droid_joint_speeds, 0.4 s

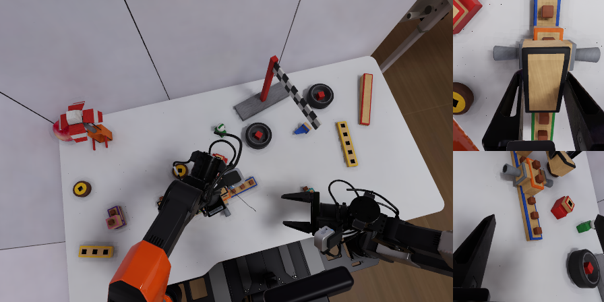R joints 47 74 -14 -42 19 -52, 167 -73 141, 35 88 -32, 75 -6 65, 84. L joints -39 107 -89 55 -7 39, 264 95 102, 7 -26 -96, -98 -22 -2, 31. Camera 177 86 823, 27 -7 -96, -26 -97 0

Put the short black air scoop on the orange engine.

[0.00, 0.00, 0.00, 0.00, 0.00, 0.00, 0.10, -0.03, 0.00, 0.12, -0.12, -0.03, 0.02, 1.00]
